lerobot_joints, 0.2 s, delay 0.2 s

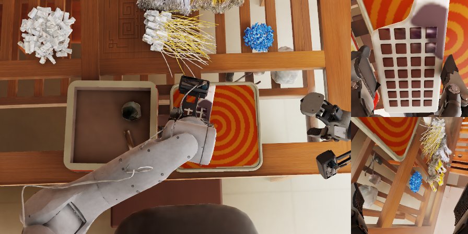R joints -62 -12 45 -86 -119 -4 -54, 401 -307 139, 33 81 -48, 43 33 84, 118. L joints 45 -88 -29 -87 68 49 -85, 404 -47 68, 34 -7 -94, -22 -97 -1, 83. Camera 188 2 1223, 20 0 -98, -2 -100 0
{"right_j1.pos": -61.7, "right_j2.pos": -12.5, "right_j3.pos": 45.0, "right_j4.pos": -86.0, "right_j5.pos": -118.6, "right_j6.pos": -4.0, "right_j7.pos": -53.5, "right_grip.pos": 98, "left_j1.pos": 44.9, "left_j2.pos": -87.5, "left_j3.pos": -28.6, "left_j4.pos": -86.8, "left_j5.pos": 68.4, "left_j6.pos": 48.5, "left_j7.pos": -85.2, "left_grip.pos": 69}

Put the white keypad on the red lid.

{"right_j1.pos": -61.7, "right_j2.pos": -12.5, "right_j3.pos": 45.0, "right_j4.pos": -86.0, "right_j5.pos": -118.6, "right_j6.pos": -4.0, "right_j7.pos": -53.5, "right_grip.pos": 98, "left_j1.pos": 49.1, "left_j2.pos": -94.1, "left_j3.pos": -30.4, "left_j4.pos": -76.8, "left_j5.pos": 69.1, "left_j6.pos": 44.5, "left_j7.pos": -76.7, "left_grip.pos": 39}
